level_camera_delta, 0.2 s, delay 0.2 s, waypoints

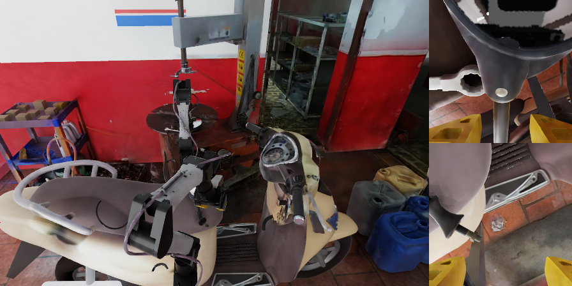R -5 684 637, 22 95 22, 94 -15 -31, 52. L -187 791 1392, 1 100 -2, 92 -2 -39, 31. Camera 817, 0 53 85, 100 0 0

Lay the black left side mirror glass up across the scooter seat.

R510482494504502512501 L500502503502502501499
